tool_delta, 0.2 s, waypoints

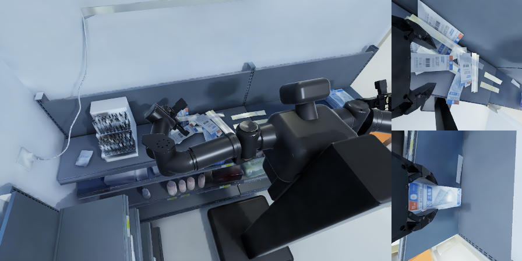R 1006 916 927, -19 68 71, 96 -4 29, 76. L -67 946 731, 41 86 30, 59 0 -81, 103. Camera 1027, 0 80 60, 100 0 0

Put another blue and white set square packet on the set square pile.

R500500500500500500486 L499499504500500500482
